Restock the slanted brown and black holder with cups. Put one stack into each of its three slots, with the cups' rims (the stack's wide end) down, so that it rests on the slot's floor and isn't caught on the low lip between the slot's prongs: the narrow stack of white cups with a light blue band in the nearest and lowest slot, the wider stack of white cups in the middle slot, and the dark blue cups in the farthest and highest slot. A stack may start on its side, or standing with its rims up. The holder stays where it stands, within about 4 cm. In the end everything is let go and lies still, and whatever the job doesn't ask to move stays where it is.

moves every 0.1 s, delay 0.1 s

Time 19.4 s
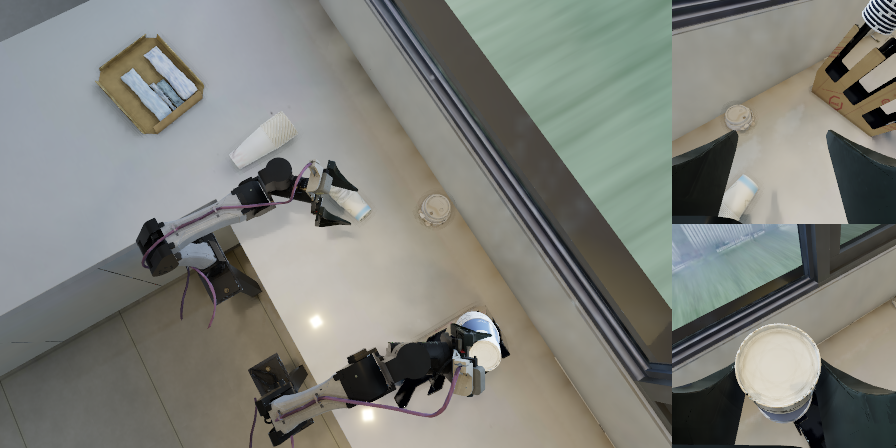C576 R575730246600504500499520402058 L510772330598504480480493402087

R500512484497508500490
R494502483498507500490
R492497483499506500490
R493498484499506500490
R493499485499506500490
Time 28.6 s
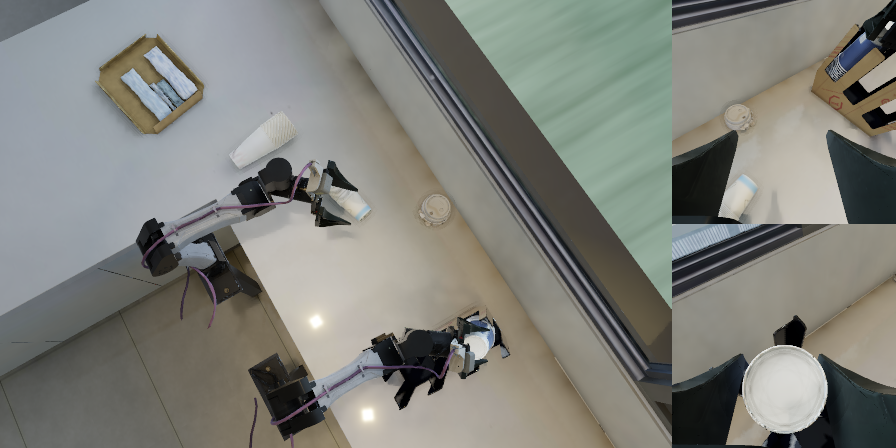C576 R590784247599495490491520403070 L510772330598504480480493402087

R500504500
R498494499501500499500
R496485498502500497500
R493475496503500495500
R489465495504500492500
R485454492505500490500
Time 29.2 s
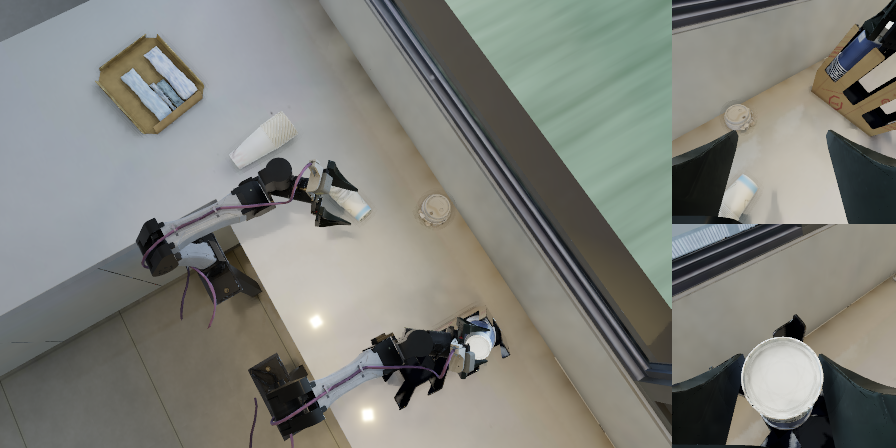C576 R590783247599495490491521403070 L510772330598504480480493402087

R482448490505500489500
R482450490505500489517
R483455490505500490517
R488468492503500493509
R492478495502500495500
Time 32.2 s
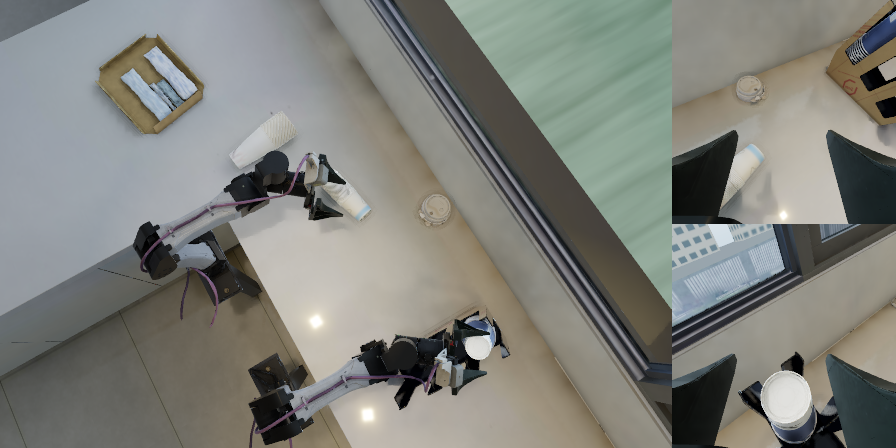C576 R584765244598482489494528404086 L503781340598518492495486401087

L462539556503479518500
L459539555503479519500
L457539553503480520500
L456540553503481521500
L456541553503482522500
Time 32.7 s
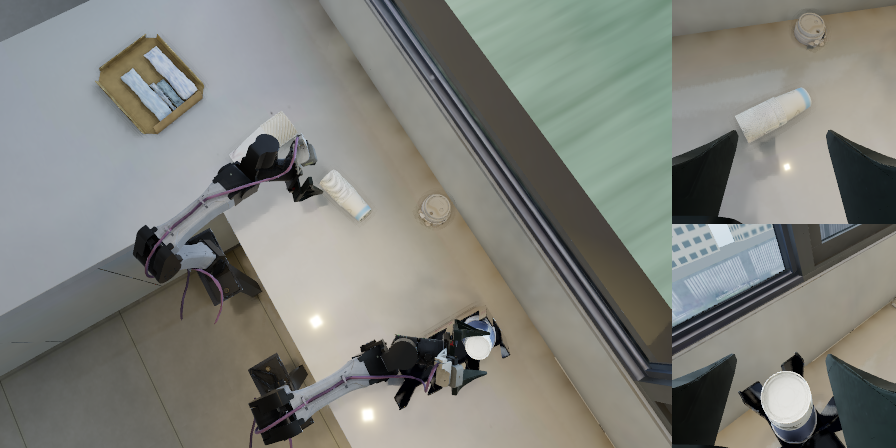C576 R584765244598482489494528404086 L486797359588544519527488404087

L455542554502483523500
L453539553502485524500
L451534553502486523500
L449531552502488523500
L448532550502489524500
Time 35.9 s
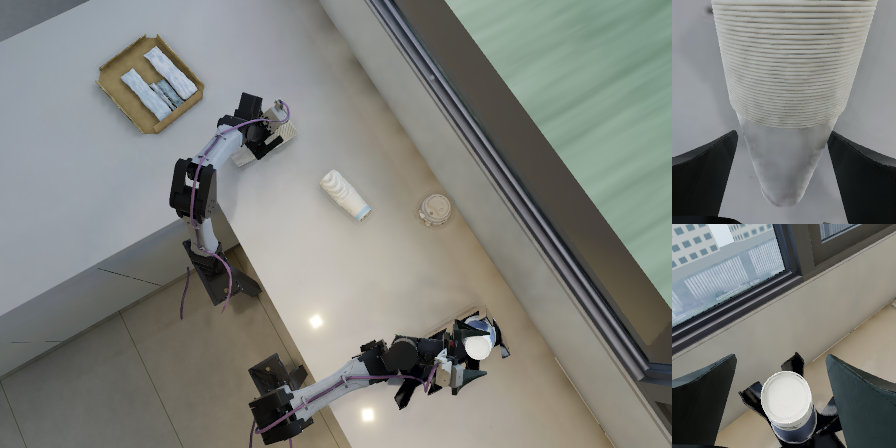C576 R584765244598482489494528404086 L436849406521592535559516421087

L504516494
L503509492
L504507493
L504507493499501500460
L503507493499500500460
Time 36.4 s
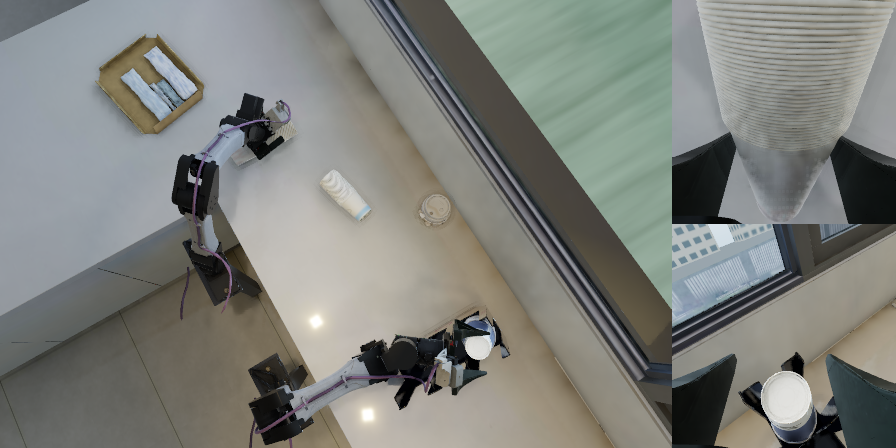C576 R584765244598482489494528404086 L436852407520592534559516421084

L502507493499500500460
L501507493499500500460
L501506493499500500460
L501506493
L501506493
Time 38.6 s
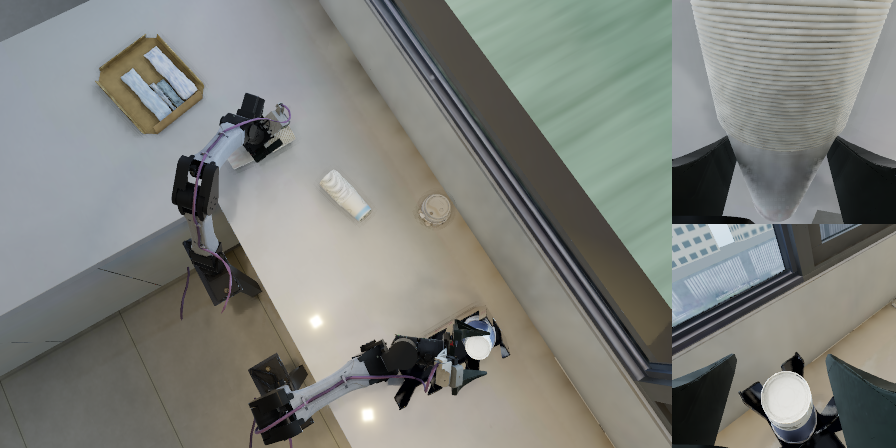C576 R584765244598482489494528404086 L434850401516596525559511420080

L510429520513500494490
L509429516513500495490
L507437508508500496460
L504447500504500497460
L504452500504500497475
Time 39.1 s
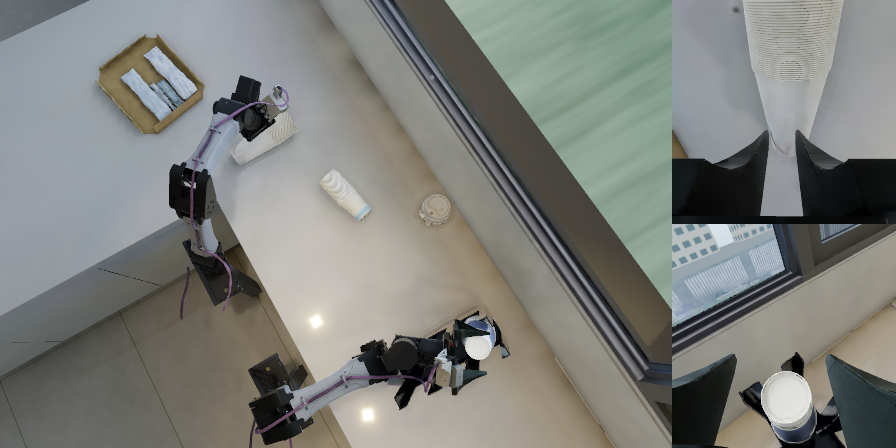C576 R584765244598482489494528404086 L435829405518594530559514421013

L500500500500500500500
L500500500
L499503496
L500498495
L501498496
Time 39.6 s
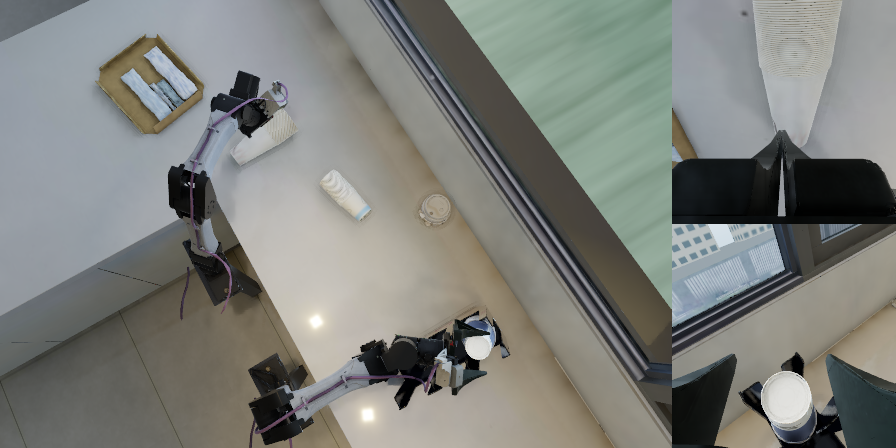C576 R584765244598482489494528404086 L435826406518593531559515421000

L501498496
L499510495495500503540
L497522493490500505540
L495530493488499506540
L494531494488499507540
L497516497493500504540
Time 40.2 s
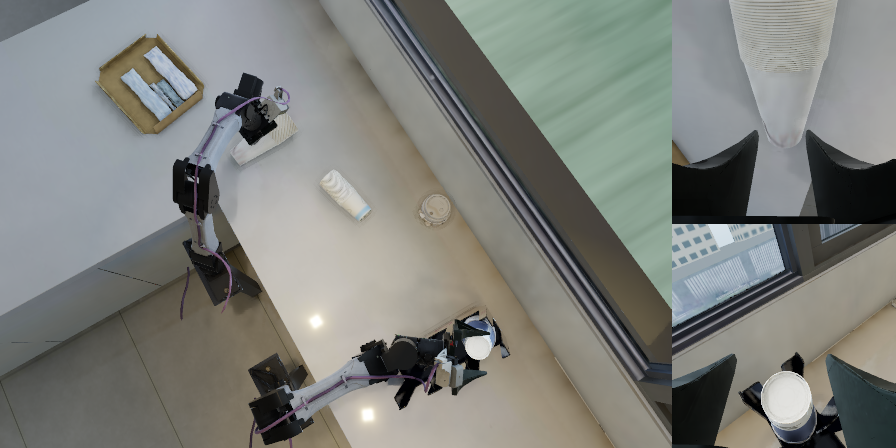C576 R584765244598482489494528404086 L434834403513597519559508420056

L500504501498500502522
L502495504501500500505
L502493504
L502495504
L502496503
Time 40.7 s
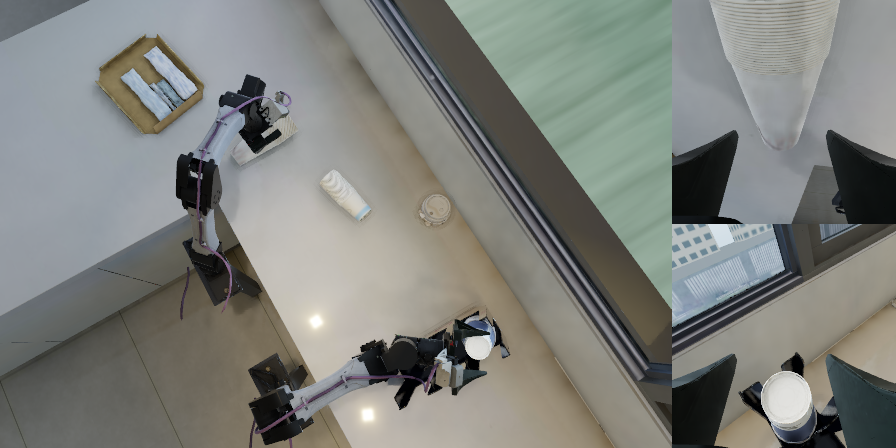C576 R584765244598482489494528404086 L433837402510598514559506419086

L502497503
hold
hold
hold
hold
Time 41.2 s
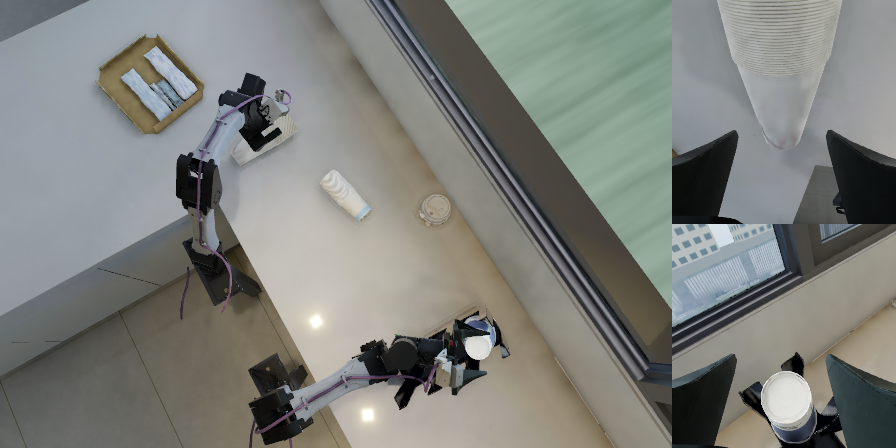C576 R584765244598482489494528404086 L433836403510598515559507420086

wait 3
L499508497
L498515494498500501500
L497524494
L495530494498501501500
L496531495
L496529494
L497526496
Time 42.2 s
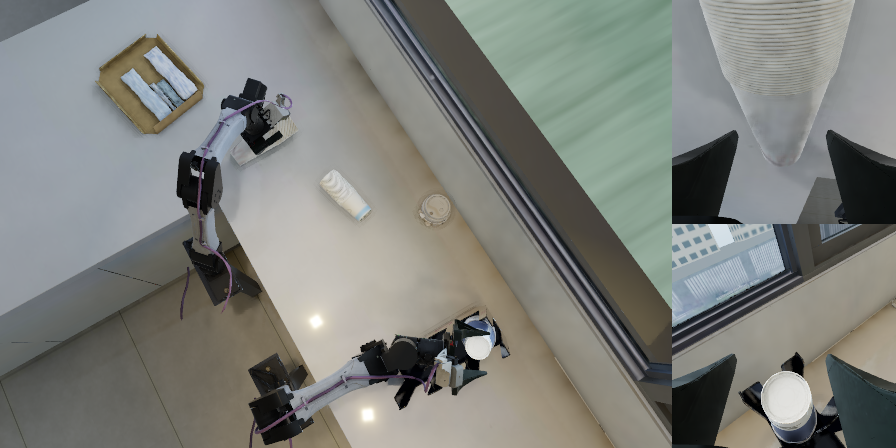C576 R584765244598482489494528404086 L433844403510598516559507420086

L498525496
L498524496
L498522495
L498519495
L498517496
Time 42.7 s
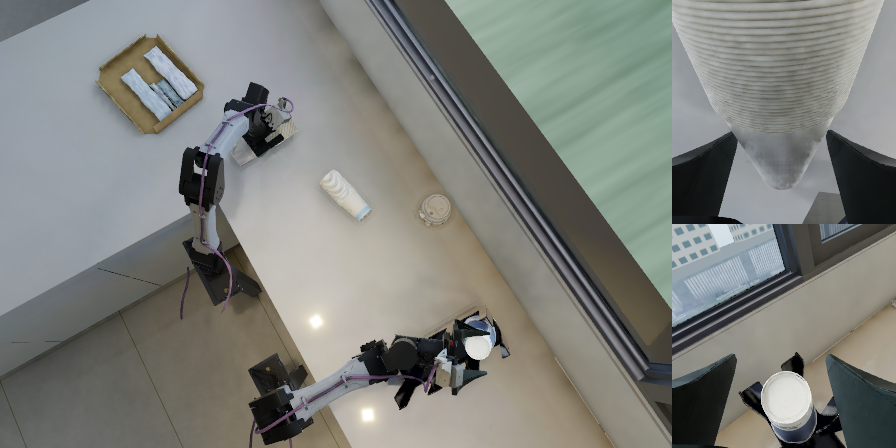C576 R584765244598482489494528404086 L433850404510598516559507420086

L498516497499501500500
L498516498
L499516497499501500500
L499514496
L498511494
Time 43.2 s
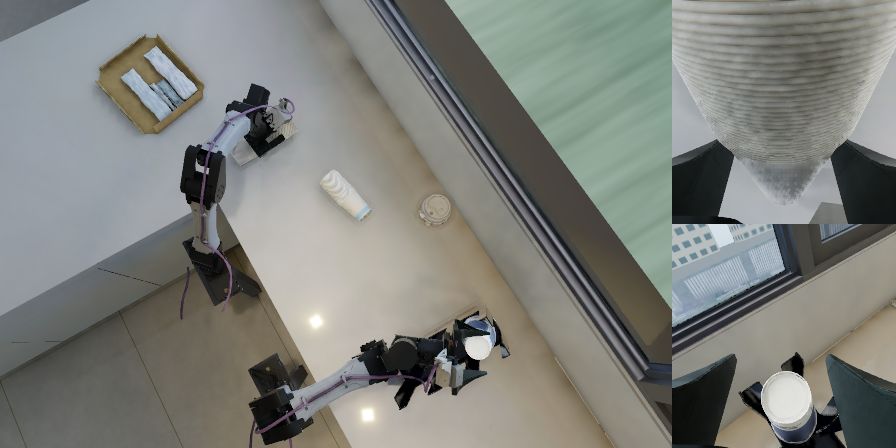C576 R584765244598482489494528404086 L434854405510598517559507420086

L497509493
L498508494
L498508494
L498508494
L498507495
L499504497
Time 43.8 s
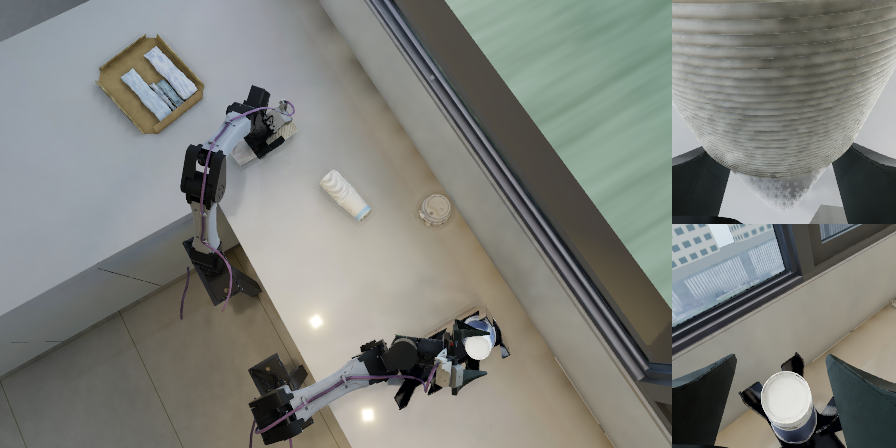C576 R584765244598482489494528404086 L433855404510598516559507420086

hold
hold
hold
L500500499500500500460
L500500499500500500460
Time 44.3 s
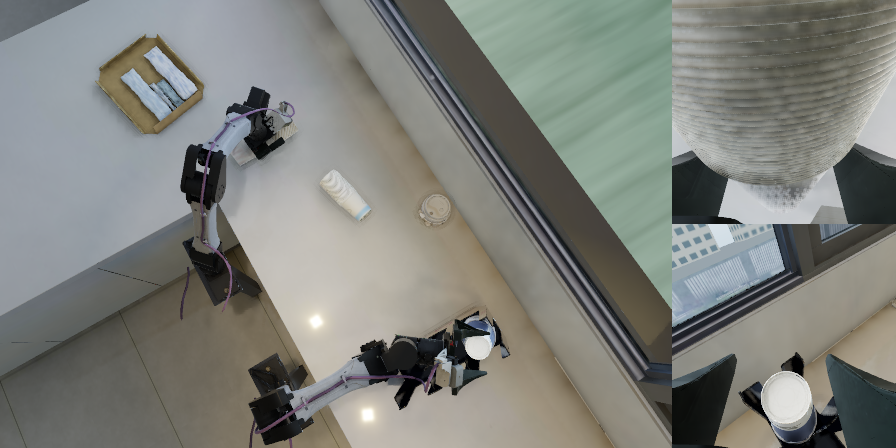C576 R584765244598482489494528404086 L433856404510598516559507419082

L501500498500500500460
L501500498500500500460
L500500498499500500460
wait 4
L500494501501500499490
L501488503
L501482503
L502476505
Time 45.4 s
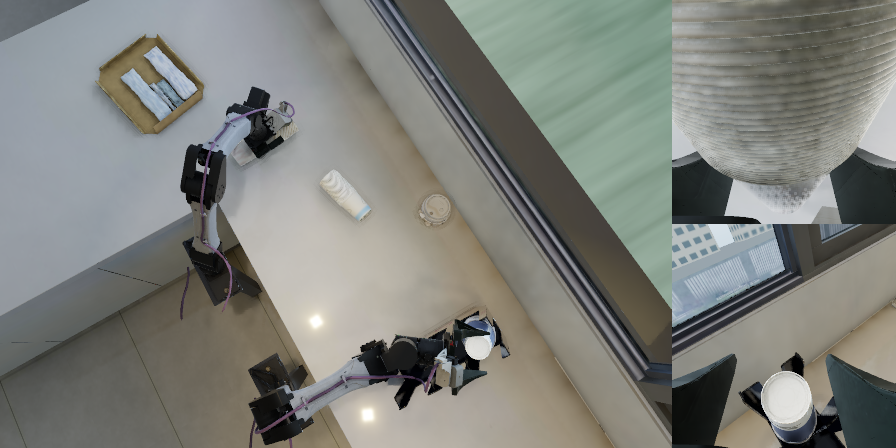C576 R584765244598482489494528404086 L433856404510598515558507419077

L503468507504500499490
L504462512506500498490
L505451517508500497490
L507440522511500496490
L508433526513500496490
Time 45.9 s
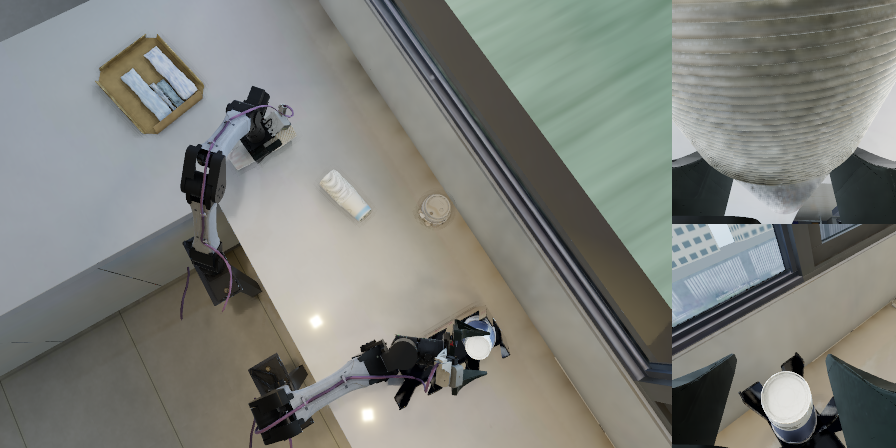C576 R584765244598482489494528404086 L432852398507600505558500419077

L508431524513500496490
L506433521513500496490
L505436517512500496490
L505447516512500496490
L505457517513500496490
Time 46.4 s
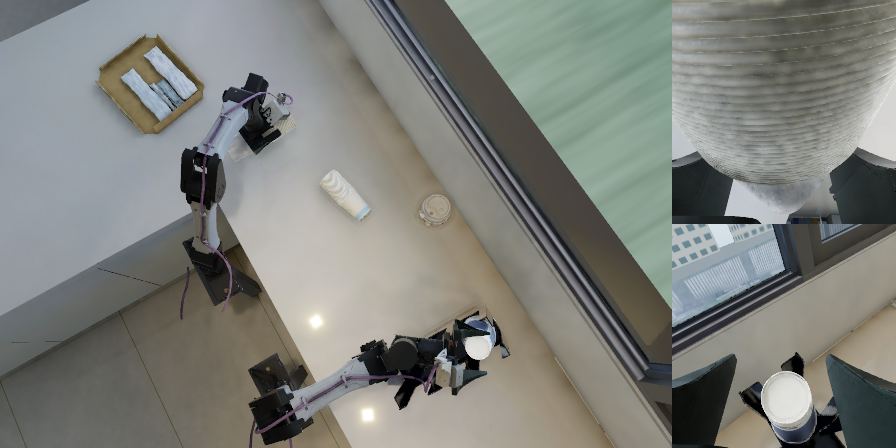C576 R584765244598482489494528404086 L432839400507600505558500419077

L505464515512500496490
L504465514512500496490
L504465515512500496490
L504465514512500496490
L504468513511500496490
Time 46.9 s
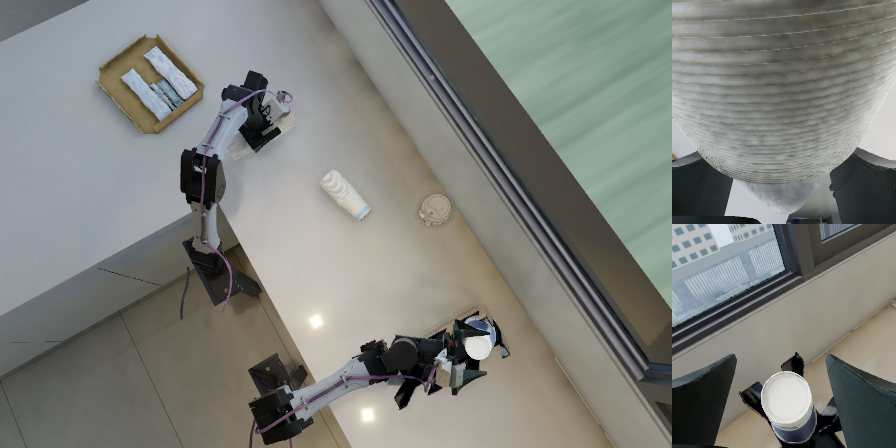C576 R584765244598482489494528404086 L433836401507599507558502419077

L503476509508500497490
L501488505504500499490
hold
L500505499
L500505499
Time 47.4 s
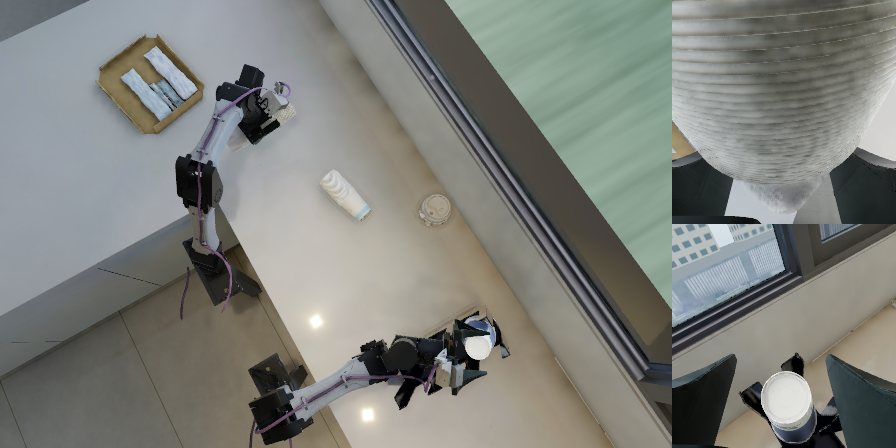C576 R584765244598482489494528404086 L433828404510598517558508419077

L500505499
L500505499
L500505499
L500505499
L500505499
L500504499
L499504499
L510494493501497497490
L521483487503495494490
L536469481507491488490
L549454479511489482490
L556443476513486476490
L557442473511485473490
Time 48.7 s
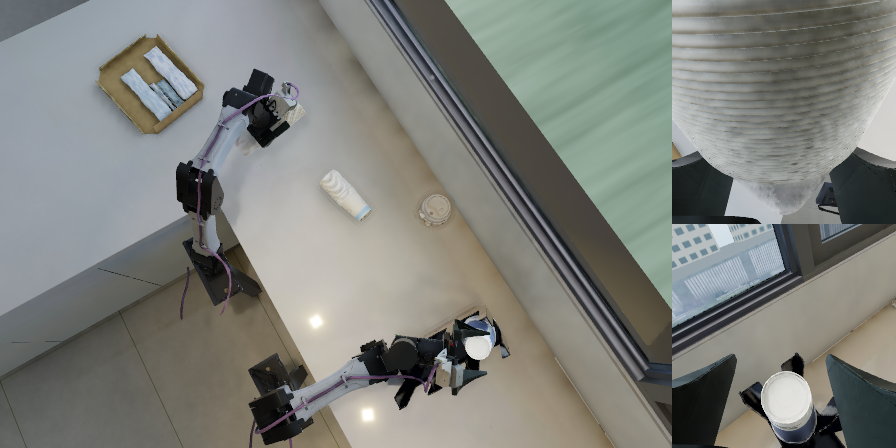C576 R584765244598482489494528404086 L445822400518595524563507423077

L556448468507485472490
L555453465503485472490
L555456462499486472490
L554456461497487472490
L553456459495488472490
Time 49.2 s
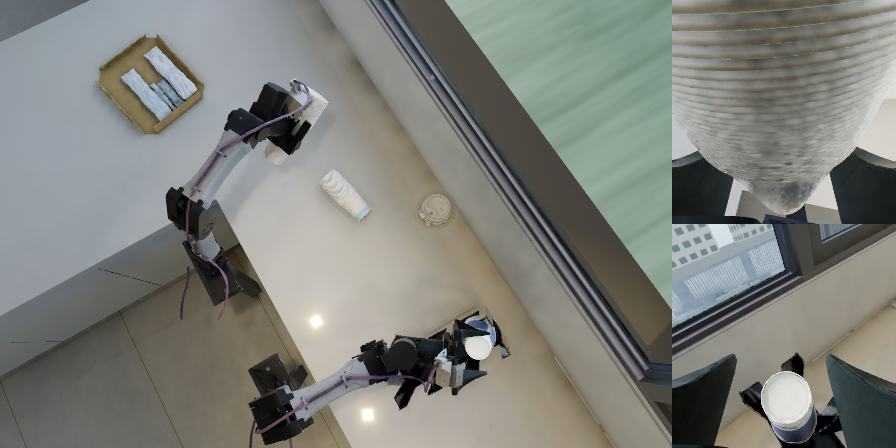C576 R584765244598482489494528404086 L468803389542582538574493433077

L552456457493488472490
R493492508506497501500 L550456455490489472490
R486485515512494501500 L549456454488490472490
R475472526521489502500 L548457453486490473490
R465462536529485502500 L548456452484491473490
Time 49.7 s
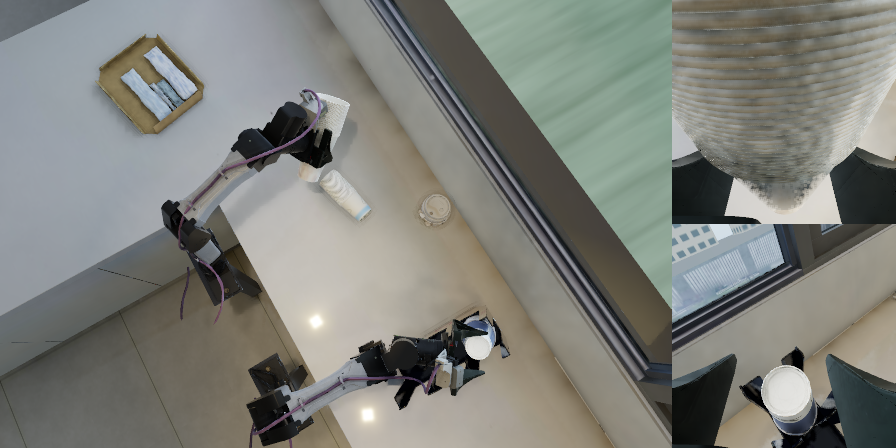C576 R582765245599487490495531405086 L491789372563568537573464442077

R458458542534483503500 L546455451482491473490
R456458544537482504500 L545452452481492473490
R455462545538481507500 L543448451480492472490
R453465546538480509500 L543445451479493472490
R451466545536480512500 L541443450477493473490
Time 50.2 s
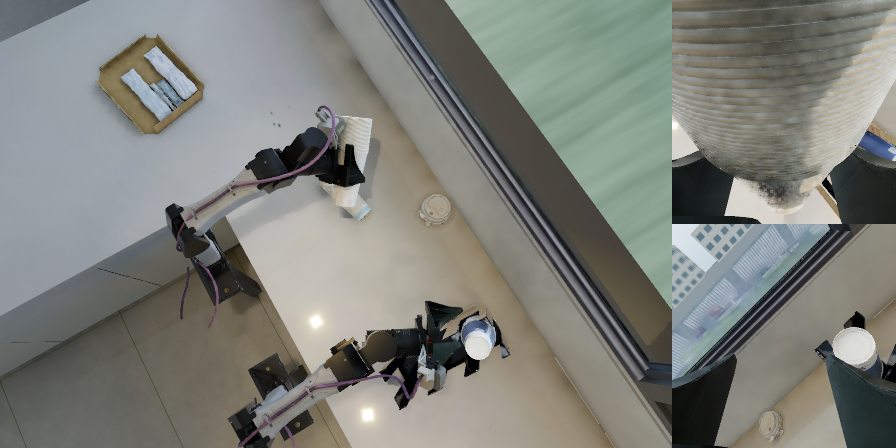C576 R565751259600498507507563423086 L512779352578556528562433459077

R449466545535479513500 L540444451475494474490
R451469542532480513500 L541442452473494474490
R454474539529481514500 L542444453472495475490
R459481536523483514500 L543451453469496478490
R464486535519484514500 L543458454468497480490
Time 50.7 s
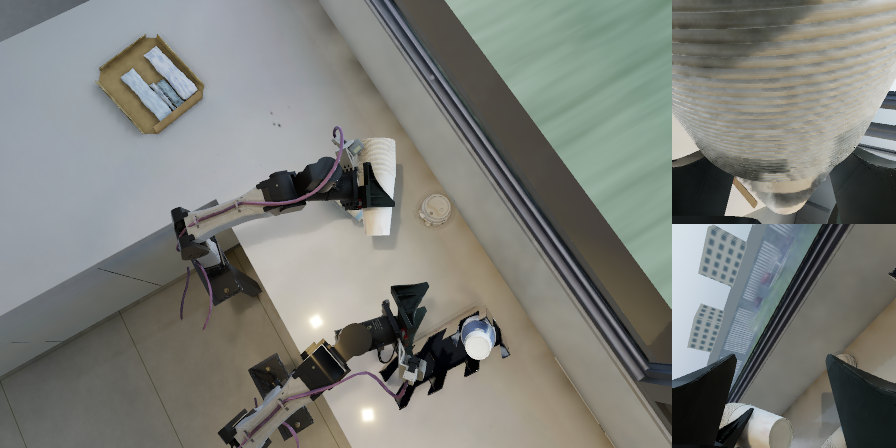C576 R545740273594509532508588452086 L530762329592536514538409485077

R469491535516485514500 L540462457468497482490
R473497536513485515500 L536462459468498483490
R479507537508487515500 L528462468473498484490
R483514537505488516500 L522462476477498485490
R489513528503492511500 L512469490485497489490
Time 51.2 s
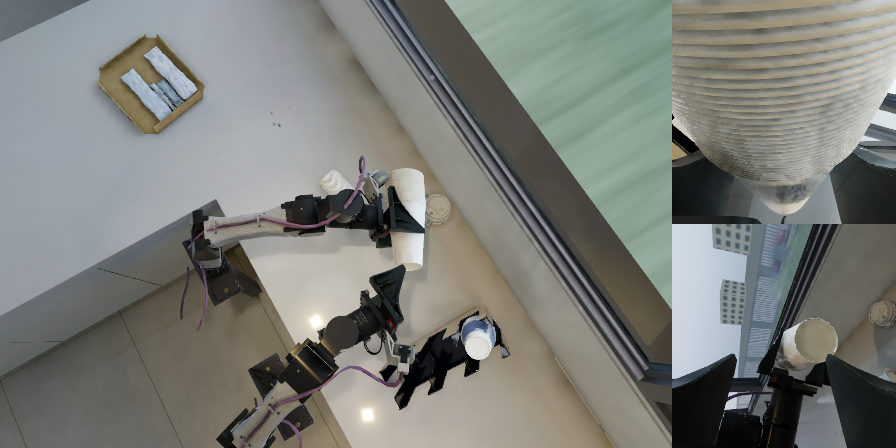C576 R533736283585517549499595468086 L545753308598521500521404519077

R494509520503495507500 L506475500491496492490
R497506513501497504500 L503479506496495494490
R499506510500498503500 L502479507499496494490
R499507510500498503500 L502480506500496494490
R500509510499498503500 L502481505500497494490
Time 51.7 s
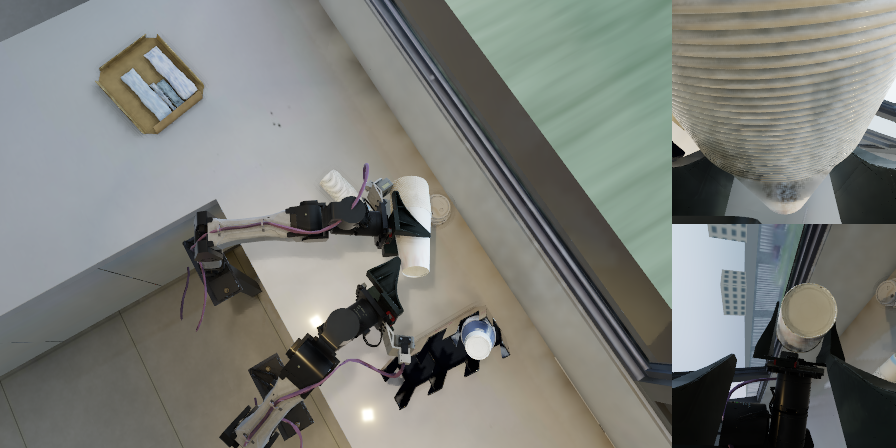C576 R531737287582520554495596471086 L547750305598518499517406529077

R500508508499499502500 L501486505500498495490
R500505505 L501491503500499497490
R500502502 L501497502
L501499502
hold
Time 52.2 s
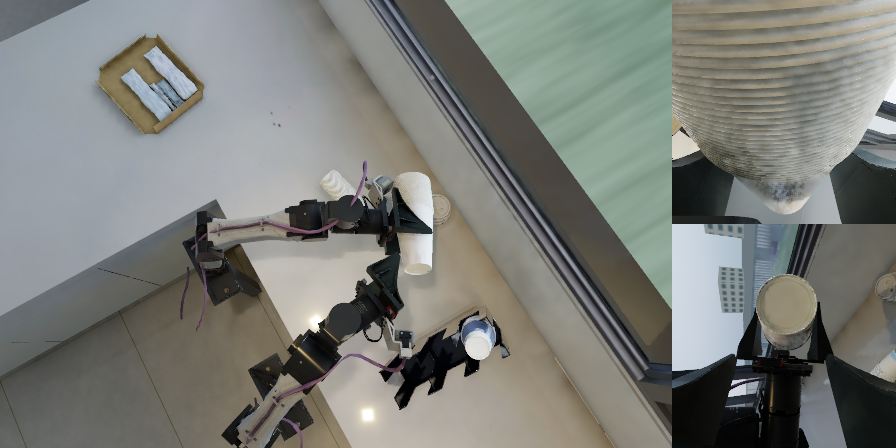C576 R531739289581522555494595471086 L548746306599513501512405529077

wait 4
R507505504499500501500
R515509508
R522509511498501501500
R526506511
R529502508
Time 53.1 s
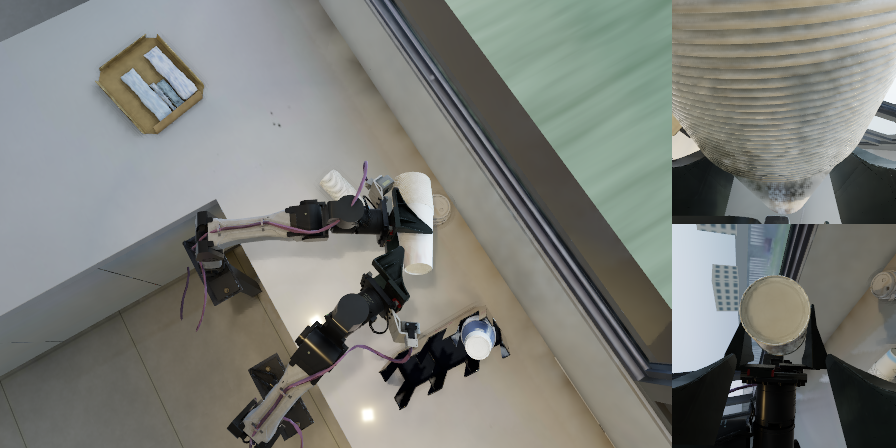C576 R534743293579526555491594468086 L548746306599513501512405529077

R529500507500502497500
R527497506501502496500
R525496505501502496500
R518494500500501497500
R511493497500501497500
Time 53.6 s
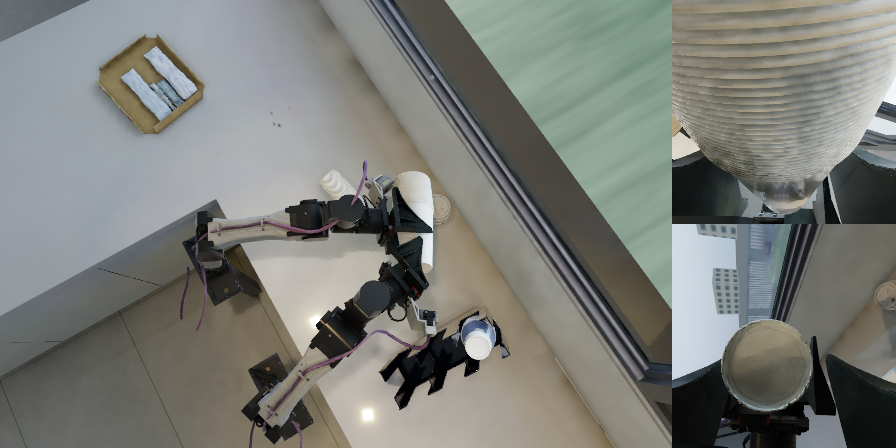C576 R544746299580526554491595469086 L548746307599513502512405529077

R506491494500501497500
R505492494500501497500
R505492494500501497460
R505493494500501497460
R504497494499501498460
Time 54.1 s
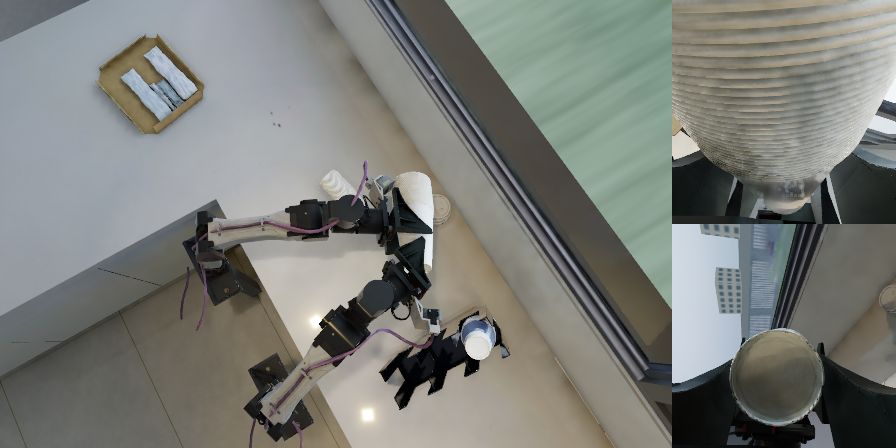C576 R545745299581524554492595470069 L548746306599513501512405529077

R503498495499501498460
R503498495499501498460
R503498495
R502498496
R502498496
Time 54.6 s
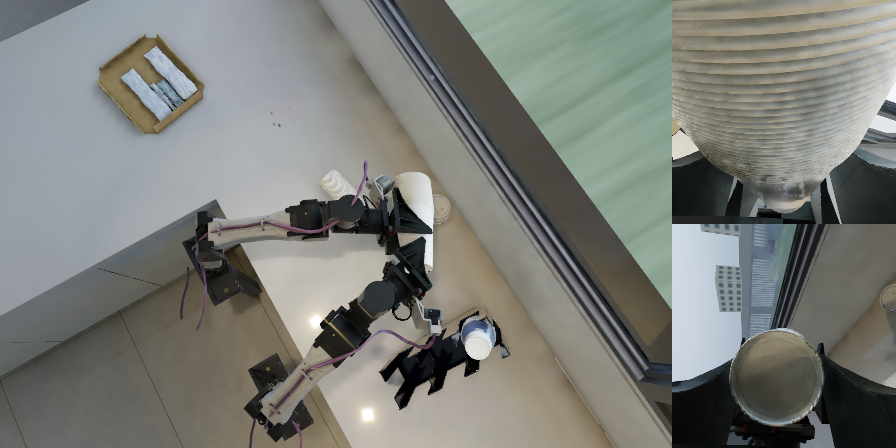C576 R545744299580524555493595470069 L548746306599513501512405529077

R502499496
R502499496
R502499496
R502499496
R502500496
R502499496
R502500496
R502500496
R502500496
R502500496
R502500497
R502500497
R501500497
R501500497
R502500498
R501501498 L499501502
R501501498 L499501502
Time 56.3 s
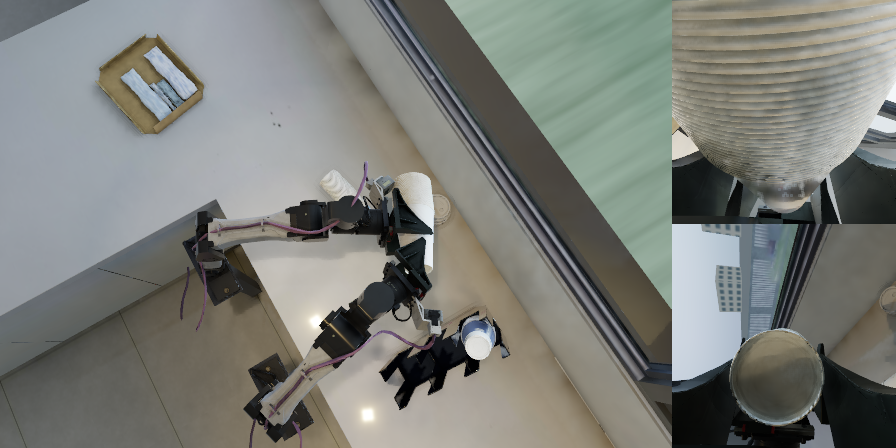C576 R545744299580523555494595469069 L548746306599512501512405529077

R501501498 L499501502
L499501502
L500501502
L500501502500499501514
L500501502500499501510
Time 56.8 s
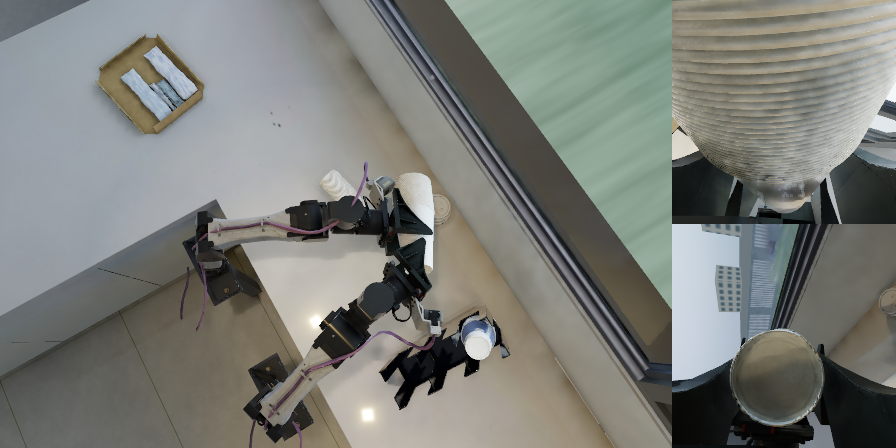C576 R545744298581523555495595469069 L548746305599513500512405529077

L500501502501499500509
R496497504505499503490 L500498501
R494496507506498504490 L500497502
R494496507506498504490 L500498502
R494496506506498504490 L488497500
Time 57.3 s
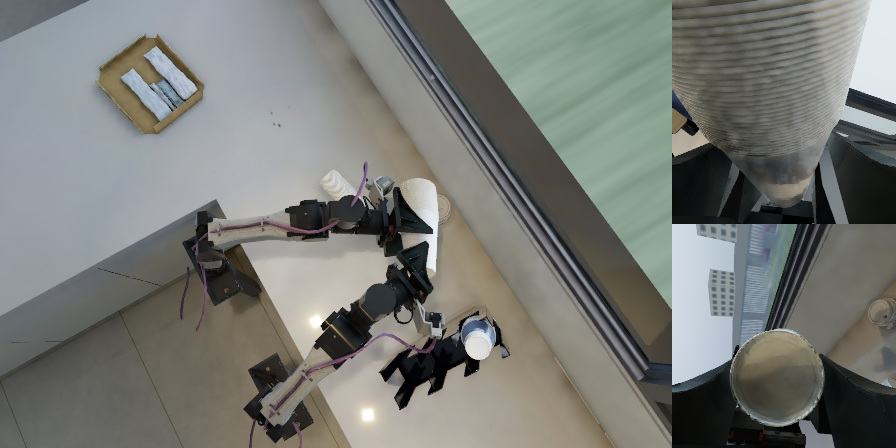C576 R547745296583523551496593464069 L548746306599514500513405529087

R494496507505498503490 L476496498500500499500
R494496507504497502490 L455493498
R495494507503497501490 L439486496500501498500
R496491495498497498490 L436486492500502497500
R498487483493498495490 L441494488500504499500
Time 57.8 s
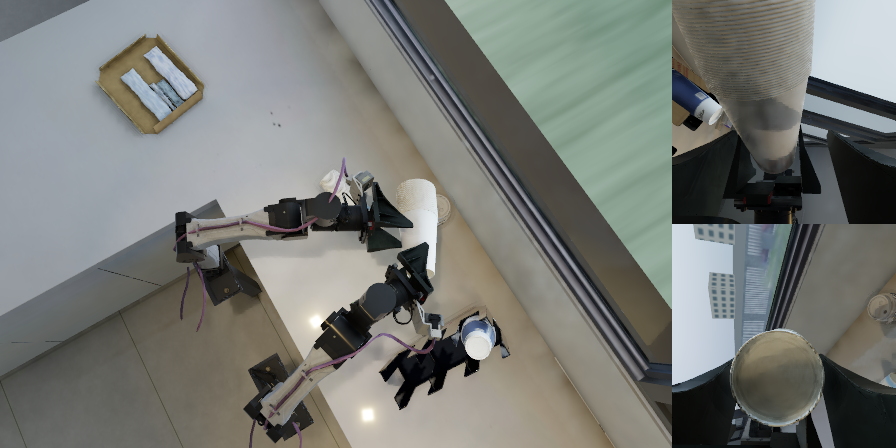C576 R547747296582527550492593465069 L533741309599509505507404528087

R500481464486498490490 L466534480504509510500
R499475449480499488490 L488568476508512519500
R495472439476498486490 L506595471513516526500
R491467436475497484490 L513603467517520527500
R489465435474497484490 L513600463518523525500
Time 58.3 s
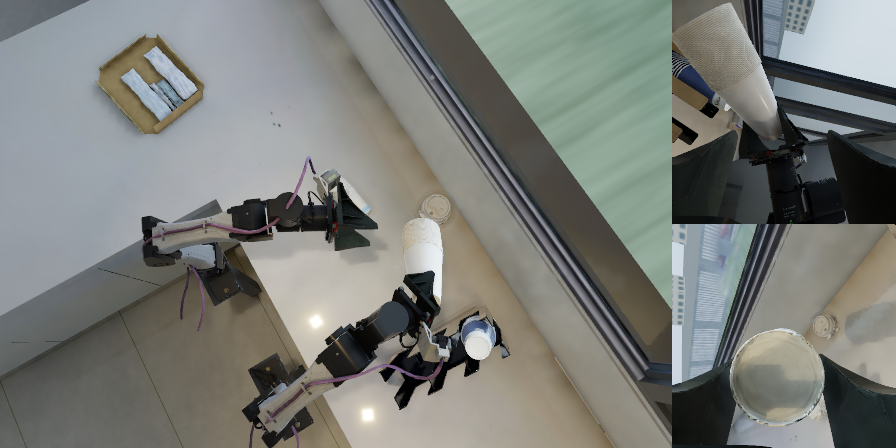C576 R551751277585538536490579439069 L519745308599513505512403519087

R488469435472497486490 L515603460518525525500
R491475436470497488490 L515609458518527526500
R493481437468497490490 L512611457517528526500
R497486440467497491490 L508610456517529525500
R500488443466496492490 L504608456516530524500
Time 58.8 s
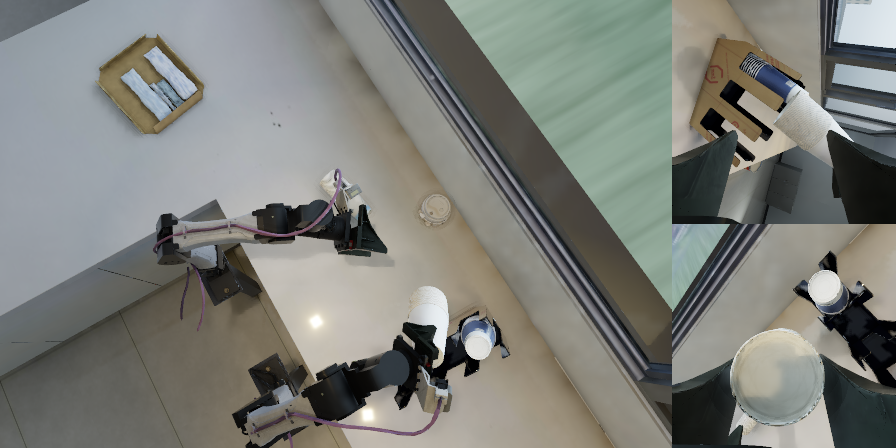C576 R550746247589542516492550414069 L525773302593536494535407491087

R504492455468495493490 L501602457514529522500
R507496464470495494490 L497597459512529520500
R509501482479494495490 L494583462509526517500
R510505492486495495490 L492572464507523514500
R507512500492495497490 L490554467503518512500
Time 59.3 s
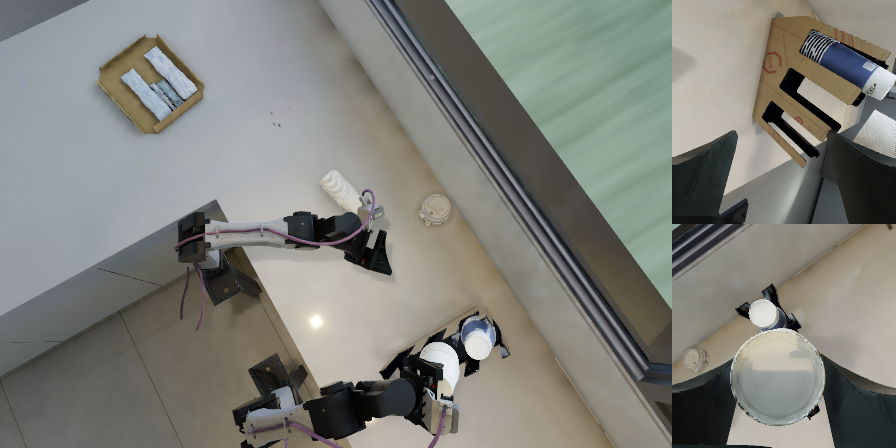C576 R554745230592539503494520402069 L529798297583553483545418464087

R506513503495496498490 L489543470500514510500
R502507503497497499490 L488536473498512510500
R499501502497497498490 L488535473497511510500
R498497502498497498490 L488535473496510510500
R498497502498497498490 L489535473496510510500
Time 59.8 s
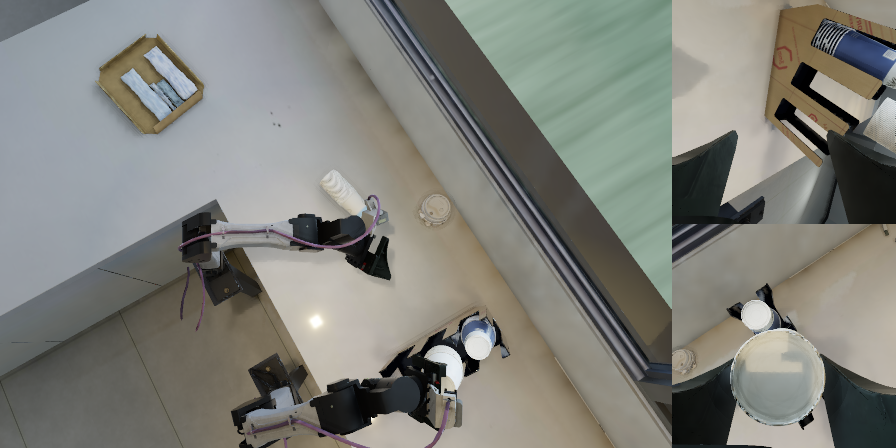C576 R557750230592539502496516401069 L529802295581556481544421457087

R498497502498497498490 L490530478496508509500
R498497503498497498490 L493518487497505506500
R498497503499497498490 L495507494498503503500
R498499503 L498501497
R499500503 L499501499
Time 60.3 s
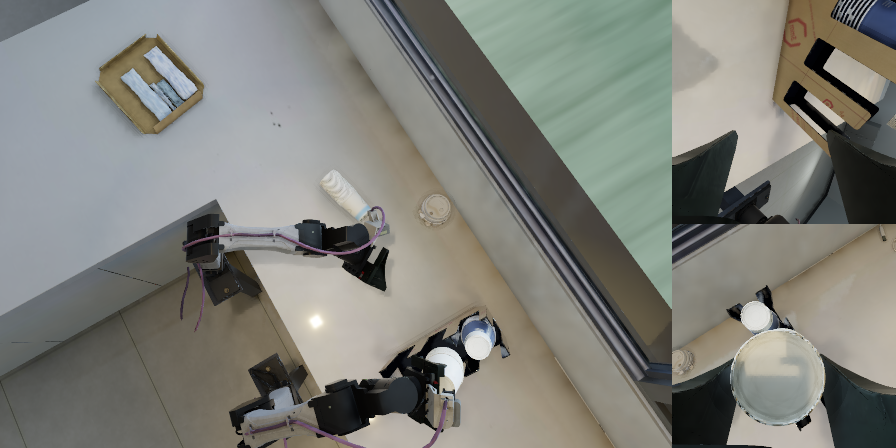C576 R556749230593537502497514401069 L527810289575561472547423457087

R500501503
R500501503
R500501502
hold
hold
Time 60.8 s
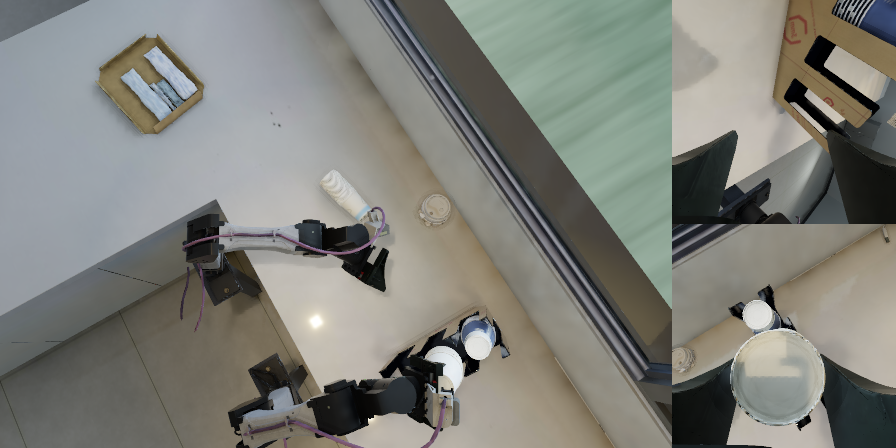C576 R556749230593537504499514401069 L526810289574561472547423457087

hold
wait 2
R499505499500500501490
R499510498500500502490
R499513498
R500513498
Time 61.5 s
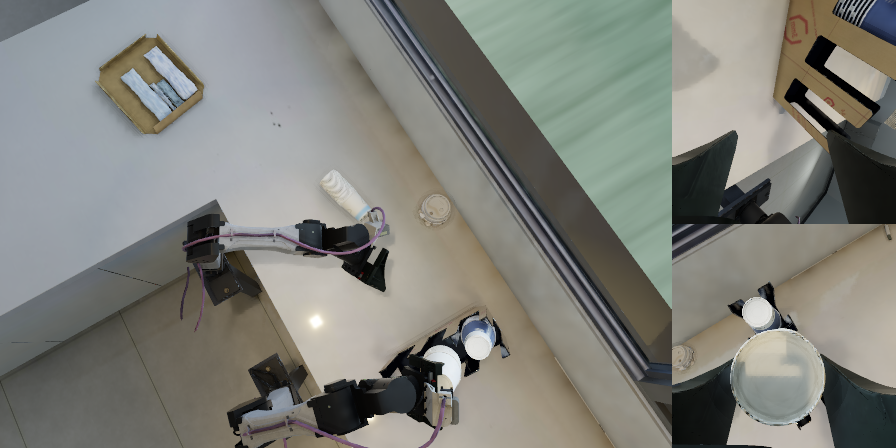C576 R556751230592538505499514401069 L526810289574561472547423457087

R500512496
R500511495501501501490
R501510496
R502510498
R503510499
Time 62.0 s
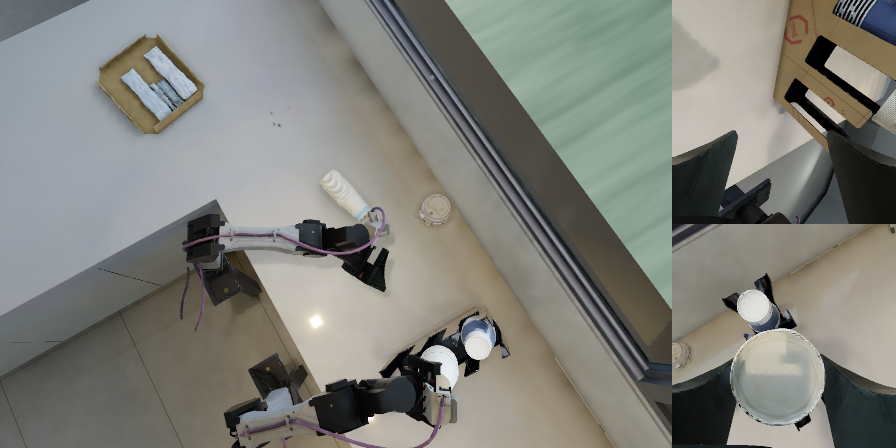C576 R556756230592539505499514401069 L526810289574561472547423457087

R503511499
R504511500
R503511500
R504517501
R506522502
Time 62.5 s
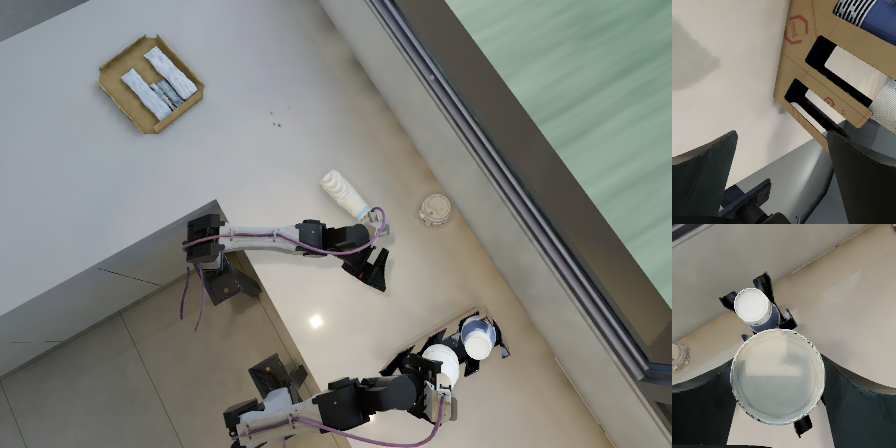C576 R557760231592538505499515401069 L526810289574561472547423457087

R506524502501501500490
R505524502
R504523502
R504522502
R504522502
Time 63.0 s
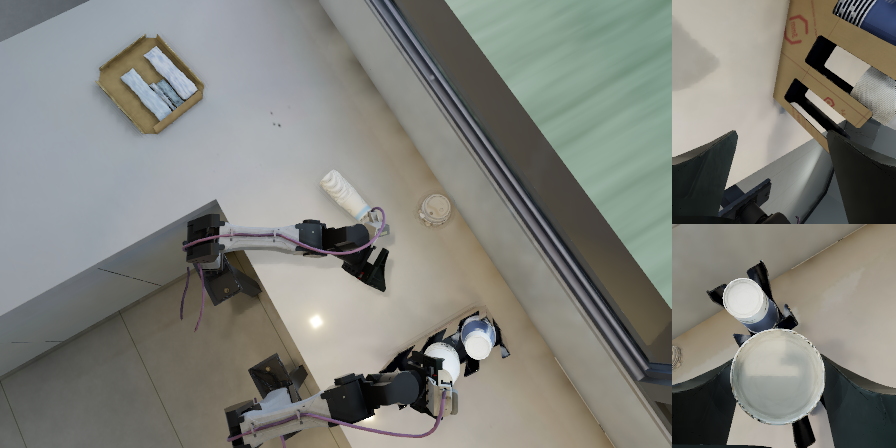C576 R561770232593538505499515401069 L526810289574561472547423457087

R504522503
R504523503501501500490
R505524504
R505524504501501499490
R505523505
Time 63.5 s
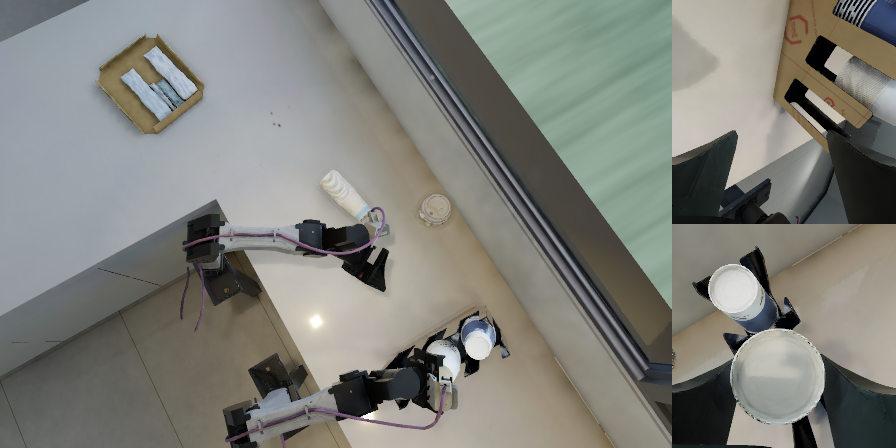C576 R563780233593536505500516401069 L526810289574561472547423457087

R505522505
R505520505
R504514503
R504515503501502500490
R506516503
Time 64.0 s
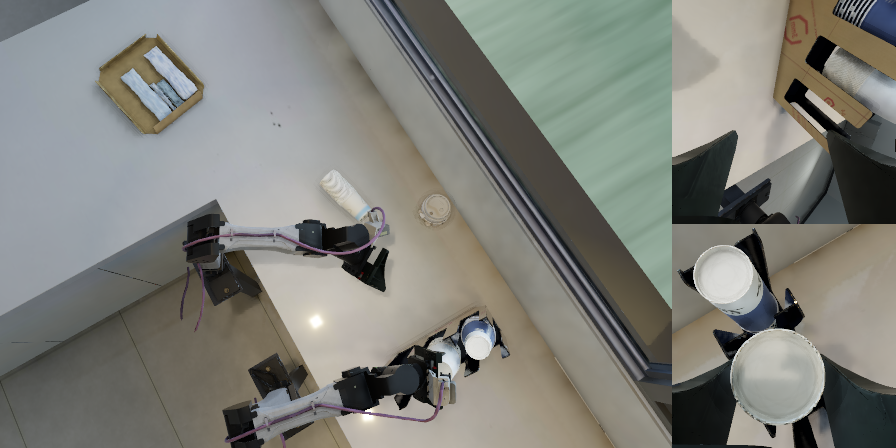C576 R565788234594535506501516401069 L526810289574561472547423457087

R504514503
R504514503
R505513504
R506514504501502501490
R506515504
